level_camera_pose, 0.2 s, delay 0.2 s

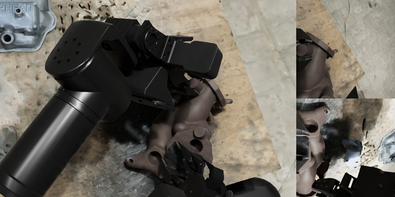R 147 762 62, -25 65 72, 53 -53 66, 32. L 181 760 203, 66 74 -12, -31 12 -94, 23. Camera 851, 12 97 22, 99 -12 0
R537691265475565572553447566032 L545690301566574488469512406023

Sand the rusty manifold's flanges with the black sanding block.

R542689266475566571553448567000 L545690301566574488469512406000
